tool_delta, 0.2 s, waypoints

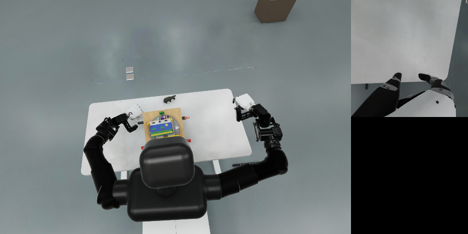R 362 978 628, -25 93 26, -23 -32 92, 30, tips -3 141 199, -2 174 212, -20 118 166, -41 123 160, -62 131 156. L -287 1137 650, -1 96 29, 80 -17 58, 25, tips 13 119 201, 14 165 216, 27 115 170, 49 119 164, 70 124 158. Camera 1151, -1 87 49, 100 1 0

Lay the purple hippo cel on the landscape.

R500500500500500500499t500501500i500501500m500500500 L504503485500500500475r500500500
